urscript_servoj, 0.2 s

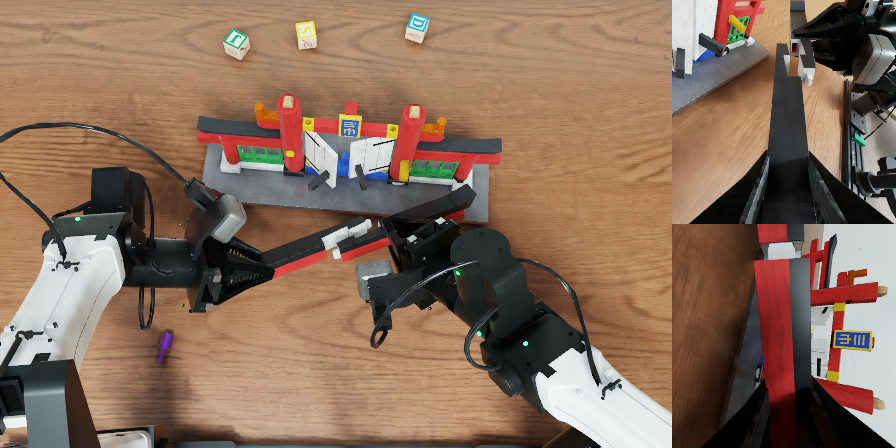R joints 34 67 25 13 -5 -83, 286 -43 145, 68 55 -49, 47 18 86, 24. L joints 4 86 44 -47 65 54, 239 119 137, 10 -90 -43, -80 -33 50, 26. Camera 31 37 885, 33 -1 -94, 1 -100 1
servoj([0.6000, 1.1610, 0.4430, 0.2276, -0.0802, -1.4549]) # right
rq_move(189) # right
servoj([0.0654, 1.4975, 0.7654, -0.8145, 1.1345, 0.9462]) # left
rq_move(184) # left

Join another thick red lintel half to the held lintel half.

servoj([0.5992, 1.1774, 0.4480, 0.2377, -0.0884, -1.4595]) # right
rq_move(224) # right
servoj([0.0593, 1.4857, 0.7616, -0.8148, 1.1313, 0.9472]) # left
rq_move(220) # left
